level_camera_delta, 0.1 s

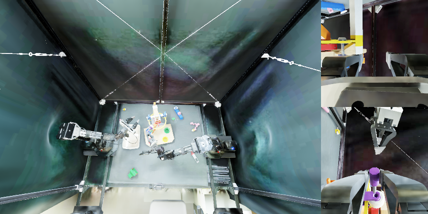R -83 1043 283, -61 -1 80, 1 -100 0, 13. L -173 1035 397, 60 23 77, -79 1 61, 38. Camera 1240, 2 90 44, 100 -2 0

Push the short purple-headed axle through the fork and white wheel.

R501502502501498498487 L500500500500500500501
